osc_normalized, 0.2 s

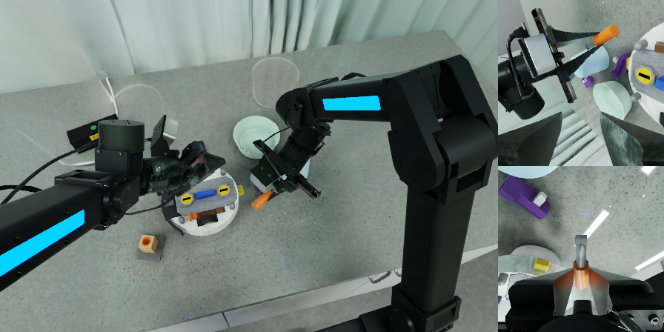R 313 -113 93, -22 49 -84, -89 -46 -4, 17. L 342 -9 201, 25 -81 -52, 15 57 -81, 39. Camera 28 15 713, 50 -15 -85, -26 -96 1

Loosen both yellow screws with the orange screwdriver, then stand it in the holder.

[0.110, 0.090, 0.169, 0.313, -0.057, -0.138, 1.00, 0.009, -0.045, -0.037, -0.005, 0.015, -0.010, 0.08]
